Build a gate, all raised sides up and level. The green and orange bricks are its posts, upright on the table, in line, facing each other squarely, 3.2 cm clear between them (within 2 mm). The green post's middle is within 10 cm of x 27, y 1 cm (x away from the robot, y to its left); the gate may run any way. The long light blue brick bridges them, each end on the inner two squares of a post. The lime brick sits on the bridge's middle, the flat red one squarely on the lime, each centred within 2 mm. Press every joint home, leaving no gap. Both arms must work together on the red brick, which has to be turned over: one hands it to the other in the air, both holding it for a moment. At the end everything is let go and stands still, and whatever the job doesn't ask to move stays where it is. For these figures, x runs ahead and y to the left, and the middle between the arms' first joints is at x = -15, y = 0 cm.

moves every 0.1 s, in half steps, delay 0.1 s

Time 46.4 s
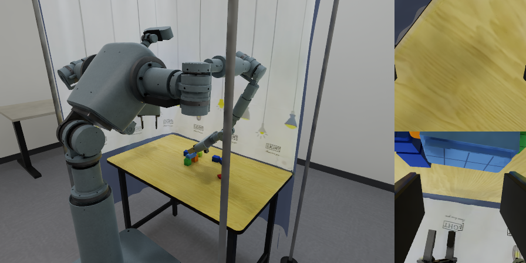C519 R491646580436558550451519415051e562523506 L415635645499600501600501506088e385612585

R515492520554442452500
R515496522554442454500
R515502522554442456500
R515506520554440456500
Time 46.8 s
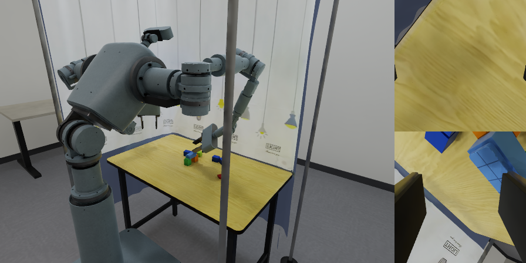C519 R495644584436561547503563422049e561520507 L415635645499600501600501506088e385612585

R515506522552440456500e482502515
R518506524552438456500e480502515
R516508524553438458500
R516508526555438460500
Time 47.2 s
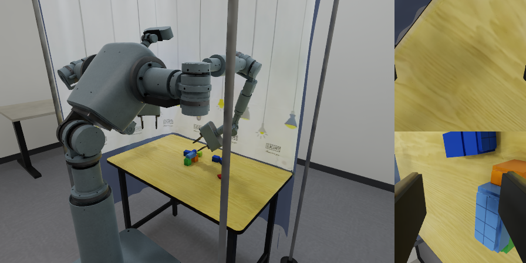C519 R498645588436564542555576467049e558521509 L415635645499600501600501506088e385612585

R516510526555436460500
R518510528553436460500
R516512526551436462500
R516514526551436464500
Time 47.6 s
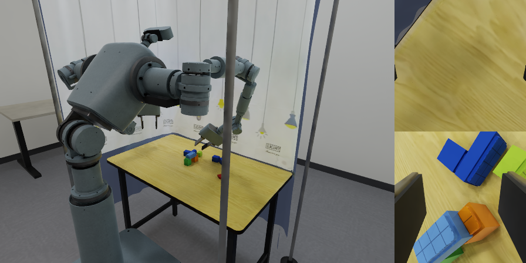C519 R502647594437567538577556530049e557525510 L415635645499600501600501506088e385612585

R514516524552436466500
R512518525552438466500
R511518521542448472500
R506518515533458479500
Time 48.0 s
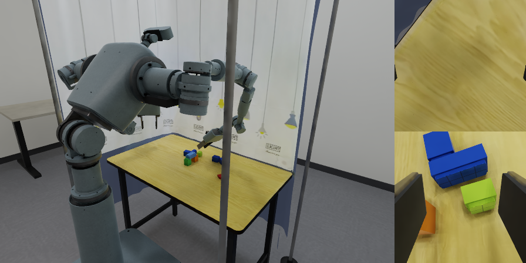C519 R505650599438570535561515578049e555532511 L415635645499600501600501506088e385612585

R503516510520474487500
R501514506509488495500e485514508
R499508504e487506508
R500504500
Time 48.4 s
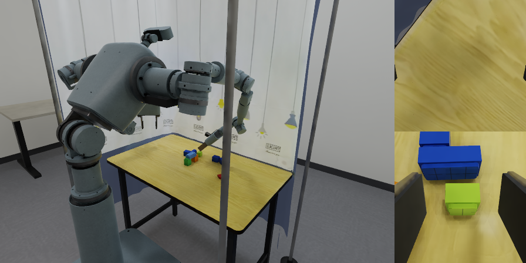C519 R506653601437570534547499588049e553536512 L415635645499600501600501506088e385612585

hold
hold
R498510500
R498518500
R498534500
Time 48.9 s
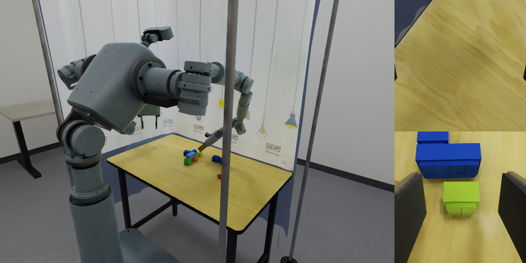C519 R506654601438570534547499588049e552538513 L415635645499600501600501506088e385612585

R496546503
R494546501
R494540501
R496528501498502500488
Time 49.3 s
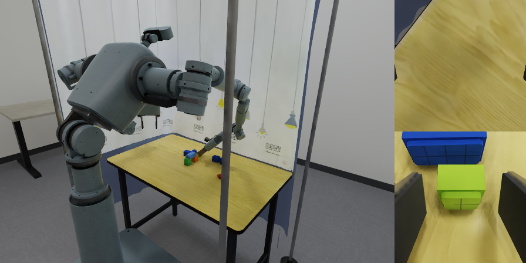C519 R505662602437570534547499588049e550546513 L415635645499600501600501506088e385612585

R498518498498502500488
R500506500500500500483
R500502500500500500486
R500500500500500500494
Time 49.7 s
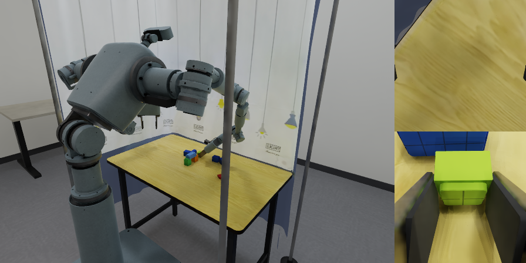C519 R505665602438570534547500588031e549549513 L415635645499600501600501506088e385612585

R498500500500500500495
R500500500500500500495
R500500500500500500505
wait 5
R502484502
R507468503
R503448504493512505500
R502438502485522508500
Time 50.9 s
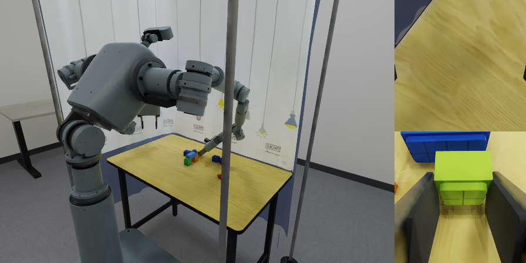C519 R505660602438571534550503586031e550543513 L415635645499600501600501506088e385612585

R493448493464544519500
R490464487447564528500
R487472480446566532500
R485474478446568532500
